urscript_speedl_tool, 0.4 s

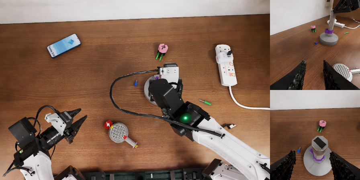R 88 699 307, -6 56 83, 100 5 4, 57. L -197 730 185, 68 27 69, 71 1 -71, 33. Camera 906, -1 94 35, 100 1 0

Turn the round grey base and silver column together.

speedl(in_tool([-0.045, -0.023, 0.017, -0.65, -0.08, 0.29]), a=5) # right
rq_move(103) # right
speedl(in_tool([-0.001, 0.000, 0.001, 0.00, 0.00, 0.00]), a=5) # left
rq_move(164) # left
